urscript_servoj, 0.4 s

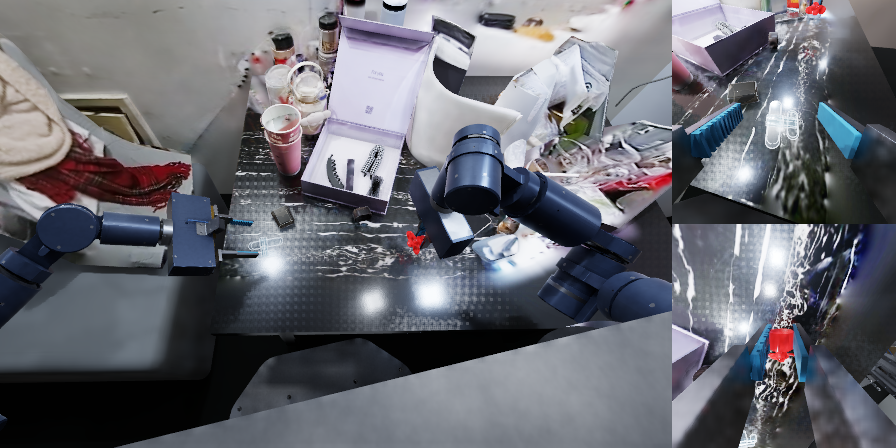R joints 132 -81 36 98 42 -114 -31, 413 -281 63, 0 -1 -100, -100 -6 0, 19. L joints -111 -75 137 -89 -67 55 55, 493 94 69, 4 -82 -57, -100 -4 0, 74. Torso joints 567. Base. Head -12 62. Camera 152 -16 705, 47 -12 -88, -21 -98 2
servoj([2.3089, -1.4076, 0.6230, 1.7142, 0.7344, -1.9838, -0.5361]) # right
rq_move(202) # right
servoj([-1.9301, -1.3142, 2.3989, -1.5575, -1.1746, 0.9555, 0.9671]) # left
rq_move(51) # left
set_torso([0.567])
set_base([0.000, 0.000, 0.0000])
set_head([-0.2073, 1.0830])

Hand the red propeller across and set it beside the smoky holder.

servoj([2.3179, -1.4278, 0.6473, 1.6813, 0.7461, -1.9656, -0.5244]) # right
rq_move(221) # right
rq_move(49) # left
set_base([0.000, 0.000, -0.0008])
set_head([-0.2065, 1.0809])
